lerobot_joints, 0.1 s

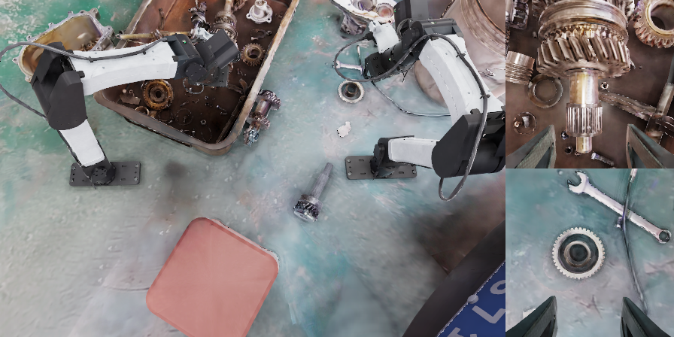R joints 5 67 54 -61 -5 -14, 236 -368 136, 28 10 -96, 34 -94 0, 47. L joints -61 105 80 -46 -22 -50, 258 74 107, 48 -8 -88, -13 -99 2, 54. Camera -240 -30 894, 27 0 -96, -2 -100 -1
{"right_j1.pos": 4.8, "right_j2.pos": 66.8, "right_j3.pos": 54.3, "right_j4.pos": -60.8, "right_j5.pos": -4.5, "right_j6.pos": -14.4, "right_grip.pos": 48, "left_j1.pos": -60.5, "left_j2.pos": 105.2, "left_j3.pos": 80.1, "left_j4.pos": -45.9, "left_j5.pos": -22.0, "left_j6.pos": -49.6, "left_grip.pos": 55}

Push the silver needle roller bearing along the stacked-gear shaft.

{"right_j1.pos": 4.8, "right_j2.pos": 66.8, "right_j3.pos": 54.3, "right_j4.pos": -60.8, "right_j5.pos": -4.5, "right_j6.pos": -14.4, "right_grip.pos": 46, "left_j1.pos": -59.6, "left_j2.pos": 107.9, "left_j3.pos": 77.8, "left_j4.pos": -43.2, "left_j5.pos": -21.5, "left_j6.pos": -48.4, "left_grip.pos": 56}
